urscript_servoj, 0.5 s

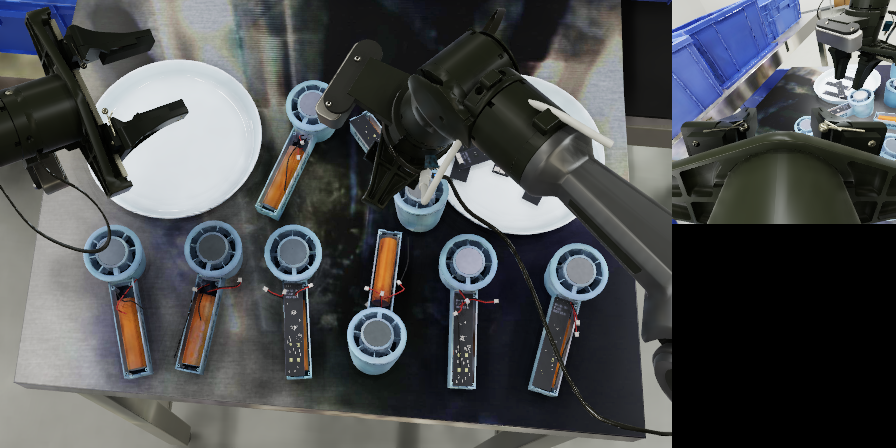R joints 38 103 -88 -5 64 -20, 337 -58 128, 24 12 -96, -84 52 -15, 35. L joints 11 84 -50 -86 64 -47, 349 166 231, 52 -80 -29, -85 -43 -31, 54. Camera -20 13 859, 35 -1 -94, 0 -100 1
servoj([0.6711, 1.8058, -1.5384, -0.0832, 1.1133, -0.3480]) # right
rq_move(151) # right
servoj([0.1895, 1.4590, -0.8761, -1.4937, 1.1087, -0.8123]) # left
rq_move(94) # left

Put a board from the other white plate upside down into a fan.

servoj([0.3608, 1.9264, -1.5426, 0.0969, 1.1020, -1.2883]) # right
rq_move(147) # right
rq_move(95) # left
